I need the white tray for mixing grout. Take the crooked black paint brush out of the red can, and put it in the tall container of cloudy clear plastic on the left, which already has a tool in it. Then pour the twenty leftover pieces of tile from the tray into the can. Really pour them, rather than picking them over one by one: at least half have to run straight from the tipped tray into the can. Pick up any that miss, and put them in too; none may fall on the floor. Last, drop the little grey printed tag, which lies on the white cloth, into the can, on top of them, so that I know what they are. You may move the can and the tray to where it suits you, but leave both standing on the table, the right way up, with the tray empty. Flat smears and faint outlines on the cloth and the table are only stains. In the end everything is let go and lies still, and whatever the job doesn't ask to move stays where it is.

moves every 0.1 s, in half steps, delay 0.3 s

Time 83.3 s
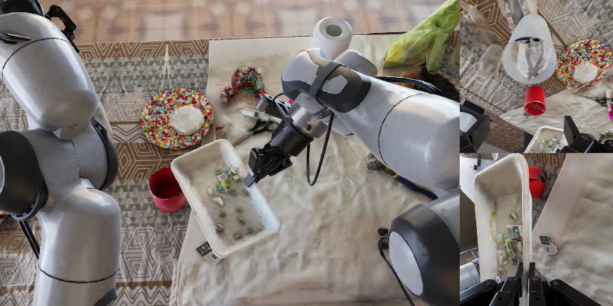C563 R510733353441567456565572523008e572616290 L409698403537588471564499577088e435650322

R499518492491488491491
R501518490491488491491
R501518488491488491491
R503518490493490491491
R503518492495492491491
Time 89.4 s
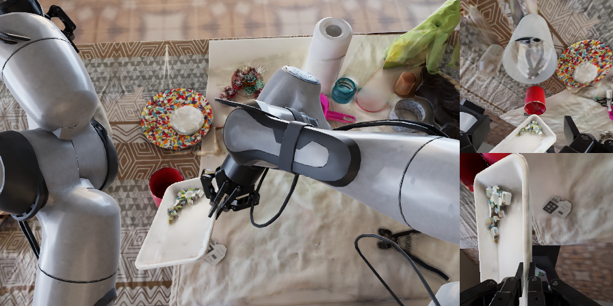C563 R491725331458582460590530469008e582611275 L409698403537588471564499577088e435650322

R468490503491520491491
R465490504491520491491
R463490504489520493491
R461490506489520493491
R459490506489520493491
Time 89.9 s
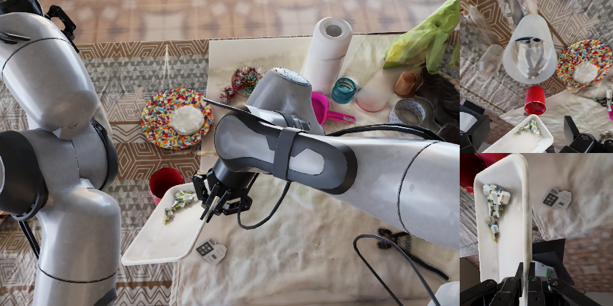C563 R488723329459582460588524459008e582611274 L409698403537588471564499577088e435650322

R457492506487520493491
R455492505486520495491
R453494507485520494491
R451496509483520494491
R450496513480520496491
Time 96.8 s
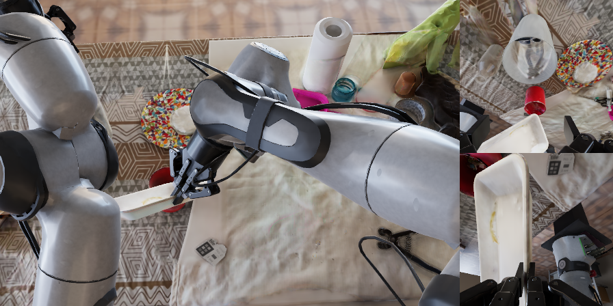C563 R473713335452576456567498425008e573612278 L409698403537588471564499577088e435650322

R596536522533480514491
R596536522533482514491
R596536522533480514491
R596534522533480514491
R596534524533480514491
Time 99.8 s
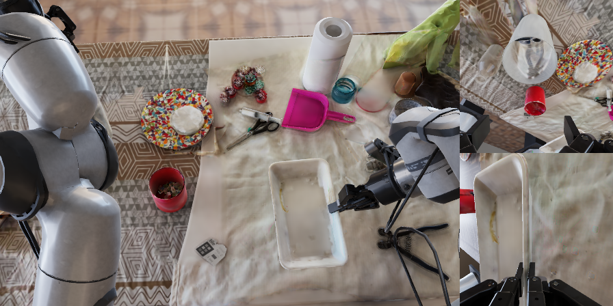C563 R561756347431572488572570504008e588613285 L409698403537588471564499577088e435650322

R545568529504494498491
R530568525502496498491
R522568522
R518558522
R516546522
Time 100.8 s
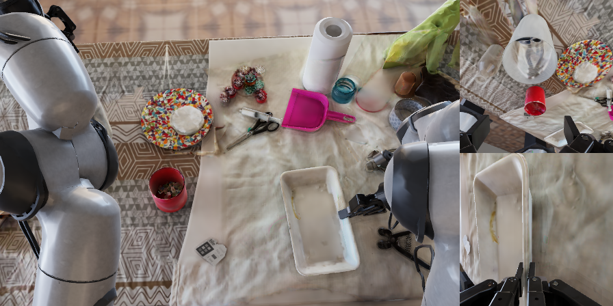C563 R570772349431571489570570511009e576623306 L408698403537588471564499577088e435650322

R512508517502500498508
R509510511
R504508502
R500504500
hold
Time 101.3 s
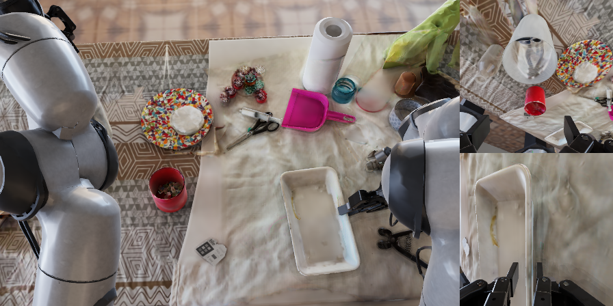C563 R572772352430571489570570512026e576624308 L408698403537588471564499577088e435650322

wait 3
R508496501
R516492502
R532480505
R548468505
R560438504
R566412503
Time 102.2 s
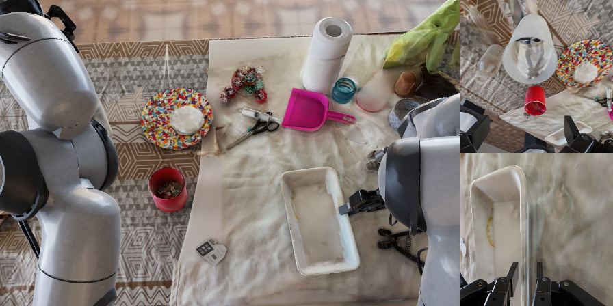C563 R572773352431572489571570512026e576625309 L408698403537588471564499577088e435650322

R544390499500496500505
R519378494500496498505
R472394483505490492509
R433416471507484489500
R405452462510482483508
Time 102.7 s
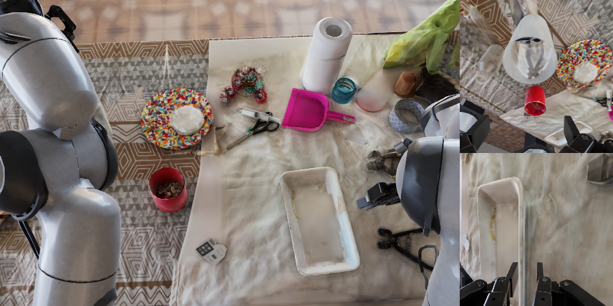C563 R583764354432573489572569514029e581622304 L409698403537588471564499577088e435650322

R392480454512480481500
R392498452512480479500
R396506453512480477500
R402508455514480477500
R406508460514480477500
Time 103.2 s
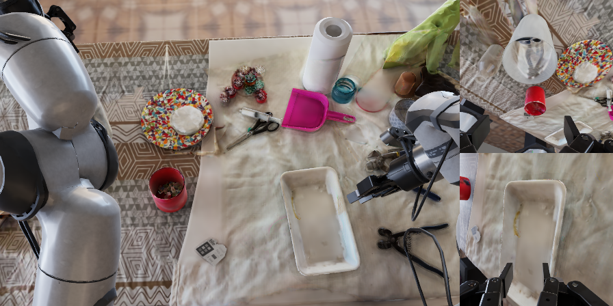C563 R572753352439578485574563525040e590613285 L409698403537588471564499577088e435650322

R437504469512486483500
R439504471512486483509
R436504473512484481509
R423506470514482479507
R438504475512486483500
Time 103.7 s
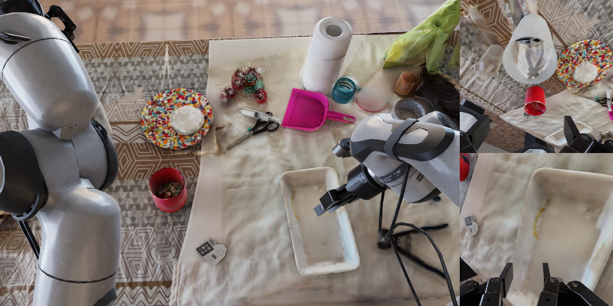C563 R554755346450585484576552538041e591611277 L409698403537588471564499577088e435650322

R434506473512486483504
R434508473514484481500
R425510472516482480500
R444506478512486483500
R440510478512486481505
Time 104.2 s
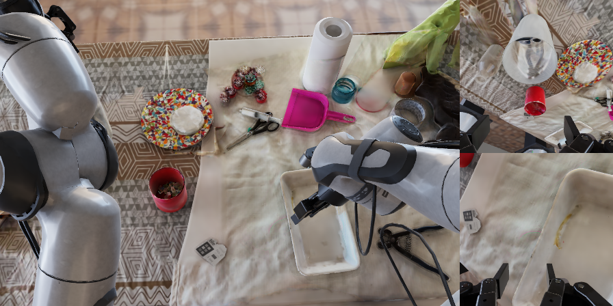C563 R541757342459590484576543549052e589611275 L408698403537588471564499577088e435650322

R440512480514484479505
R428516478516482478500
R443516484514486481500
R437516487514486481505
R433516491514484481505
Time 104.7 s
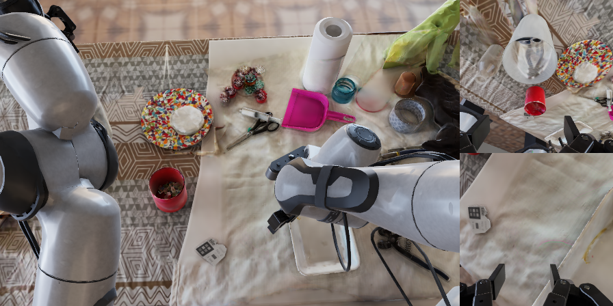C563 R530758338468593485573535558058e585611275 L408698403537588471564499577088e435650322

R421516490516482480500
R436514495514486483500
R430516493514486481500
R426518494516484482500
R412518491518482480500
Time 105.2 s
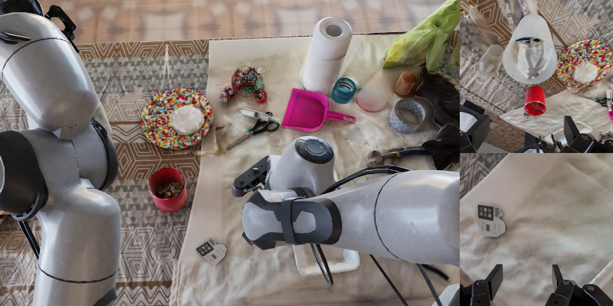C563 R516760332480597488569523569063e577611275 L408698403537588471564499577088e435650322

R428514494514486485500
R424522492514486485504
R426528494514486485500
R430528497514486485500
R436538495513488489500
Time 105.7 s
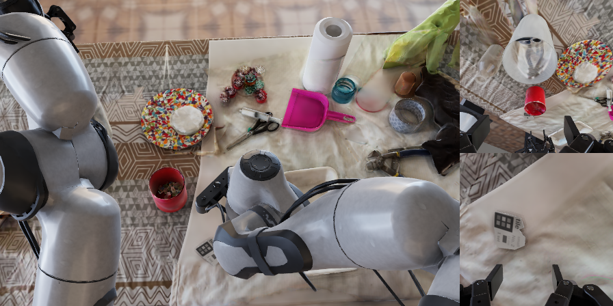C563 R503762328491599493562512577063e569613277 L408698403537588471564499577088e435650322

R448544497511490491500
R460546500509492493500
R469536505509496495500
R477532508508498497500
R481526508508498499500
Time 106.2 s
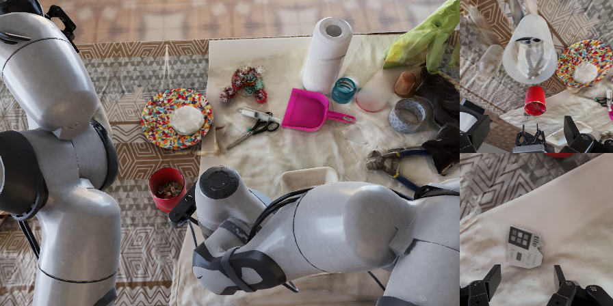C563 R494766326498600496557504582067e560616279 L408698403537588471564499577088e435650322

R483522508508498501500
R485522506508498501500
R485520506508498501500
R485514504506500501500
R485514504506500503500
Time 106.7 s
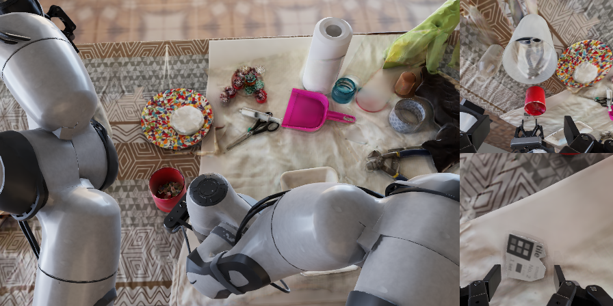C563 R492773326501600497555502583067e553620281 L408698403537588471564499577088e435650322

R485512504506500503500
R485510504506500503500
R487506505
R487502505
R487500505
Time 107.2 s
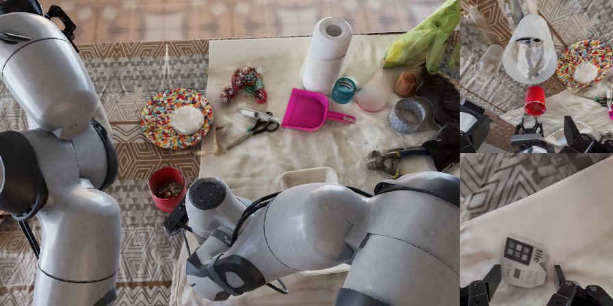C563 R492776326501600498555501583067e551621282 L408698403537588471564499577088e435650322

R487498505506500503500
R487498505506500503500
R490498503
R494500501
hold
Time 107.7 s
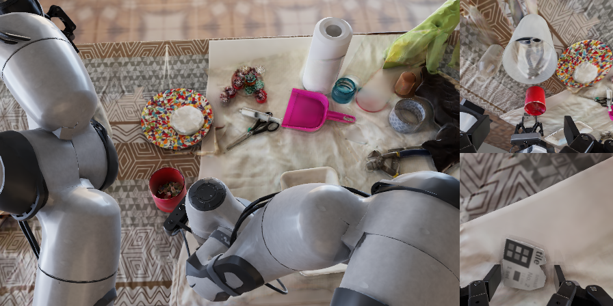C563 R491777326501600498555501583067e550621282 L408698403537588471564499577088e435650322

hold
hold
hold
hold
hold
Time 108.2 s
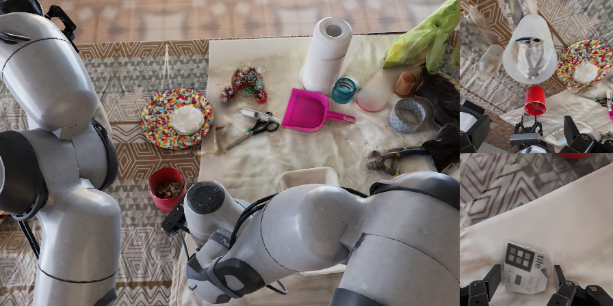C563 R490777326500600500555500583067e550622282 L408698403537588471564499577088e435650322

hold
R504500498500502500500
R507502493498504500500
R507504493
R507506493
R507506493
R505506494
R505506494
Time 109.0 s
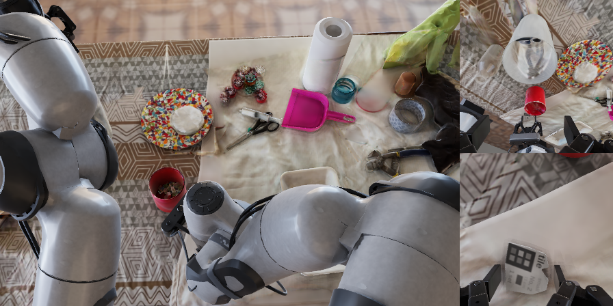C563 R490777326500600500556499583067e549622282 L408698403537588471564499577088e435650322

R503508494
R503508494
R503508494
R503510494
R503512494
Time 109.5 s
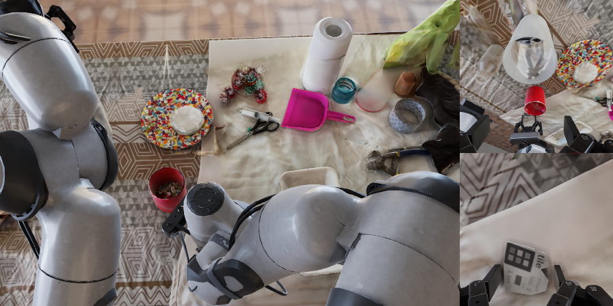C563 R490778326501600500556499583067e549622283 L408698403537588471564499577088e435650322

R503514494
R500500500500500500500
hold
hold
hold
R500498500
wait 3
R500498500500500500460
R500498500500500500460
R502498500500500500460
R508504501498500498460
R508504501498500498460
R508504499498500498460
R508504499498500498460
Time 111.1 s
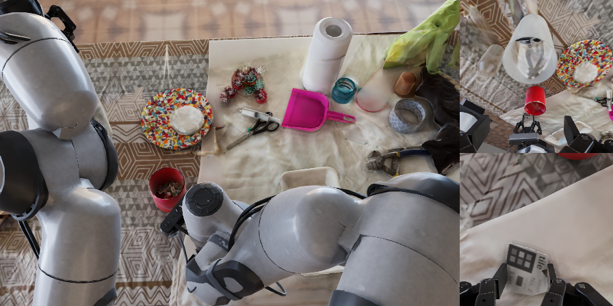C563 R489777326500600501556499583052e549622282 L409698403537588471564499577088e434650322

R508504499
R508504499
R508504499
R508504499
R506490499
R506476499
R506442499
R504408496
R496370498
R490344499
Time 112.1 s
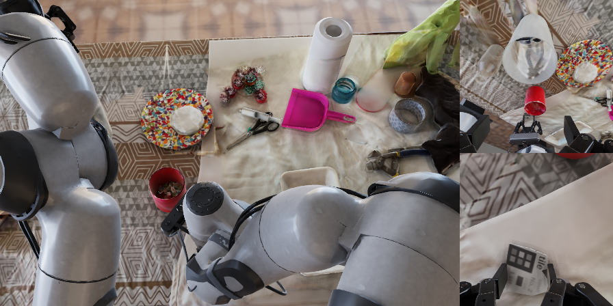C563 R490777326501600501556499583052e550621282 L409698403537588471564499577088e434650322

R486338503
R483342506
R483376508
R483410512
R489446507
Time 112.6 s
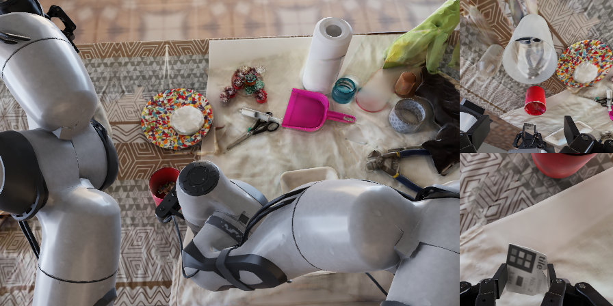C563 R489758329502600500556499583052e561616278 L409698403537588471564499577088e434650322

R494472503
R498482498
R498486498
R498486498
R498486498
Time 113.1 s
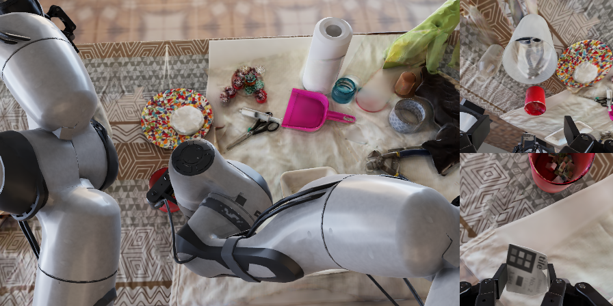C563 R487746331500600500556500583052e568613275 L409698403537588471564499577088e434650322

R498486498
R498488498
R498490496
R500492496
R500496496
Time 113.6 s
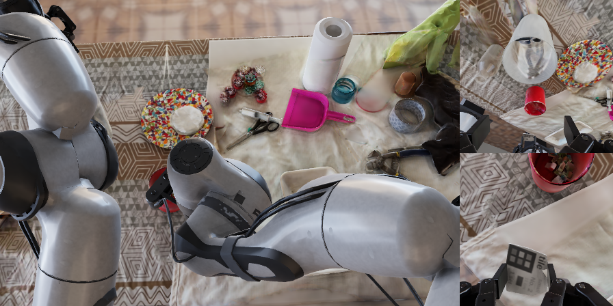C563 R487745331501600500556499583052e568613275 L409698403537588471564499577088e434650322

hold
hold
hold
R504502500
hold
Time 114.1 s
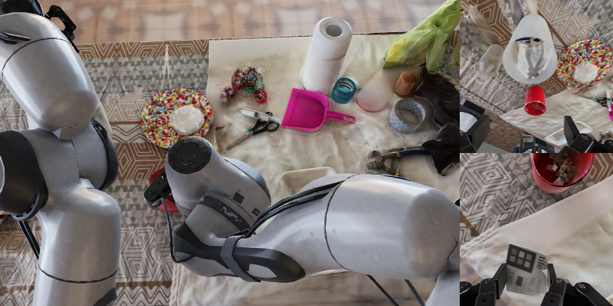C563 R486744331501600500556499583052e568613274 L409698403537588471564499577088e434650322

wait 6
R495498506504500504490
R491498511505500509490
R479498524512500517490
R468498535517500526490
R461498548522500535490
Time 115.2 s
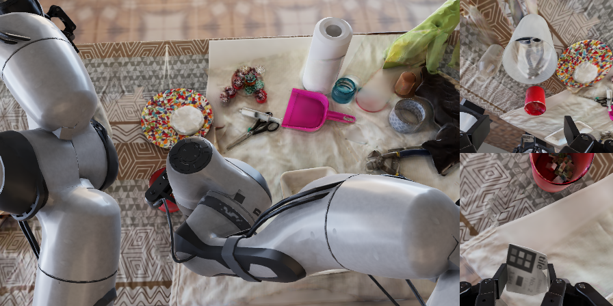C563 R487744331501600500556499583052e569613274 L409698403537588471564499577088e434650322

R456498556526500539490
R453496561528498541490
R453496563530498543490
R451498565530498543490
R451502561526498541490
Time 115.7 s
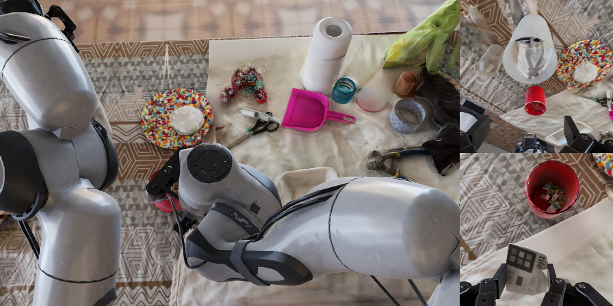C563 R480743338484598512557499582052e569612274 L409698403537588471564499577088e434650322

R464510553521498528490
R471514549518498520490
R475514550518500518490
R474518552516500516490
R470512555516500518490
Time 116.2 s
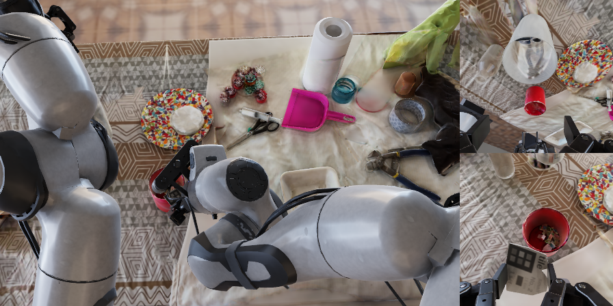C563 R472740346460588526556501583052e567613276 L409698403537588471564499577088e434650322

R461518564514502520490
R452522573512502521490
R448534569508502517490
R449546561505500513490
R459552546503500506490
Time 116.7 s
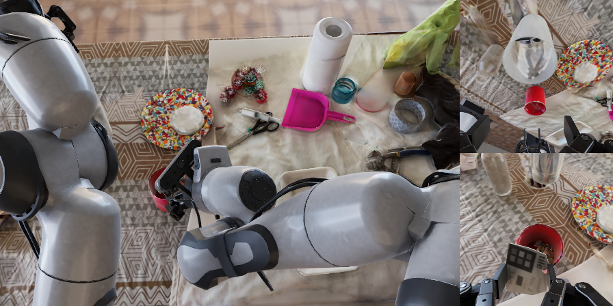C563 R469741352452581534555498583052e564616285 L409698403537588471564499577088e434650322

R468552535
R479544530
R484538522
R488528519
R490520517
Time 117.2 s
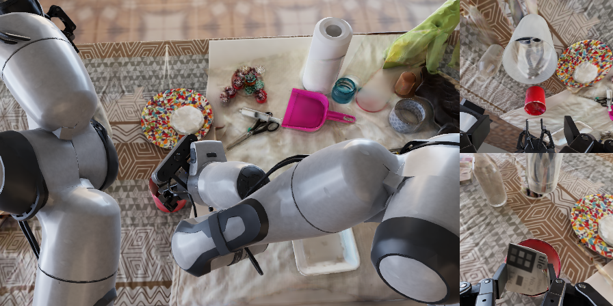C563 R464745358448578535556500583052e562622298 L409698403537588471564499577088e434650322

R492516517
R492514517
R492514517504500500518
R492516515504500500518
R495516514504500500518
